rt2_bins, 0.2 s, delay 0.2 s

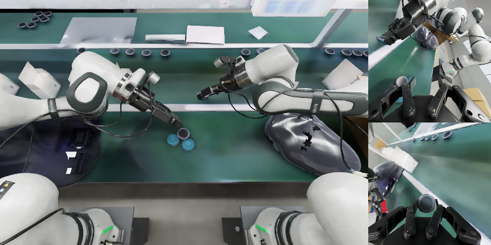R 510 -85 96, 11 67 -74, 53 -66 -53, 53. L 344 21 171, -33 -81 -49, -69 -14 71, 70. Camera 62 3 704, 46 -1 -89, -1 -100 0

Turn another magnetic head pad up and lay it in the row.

0 145 118 120 111 95 143 219 125 125 122 138 112 105 54
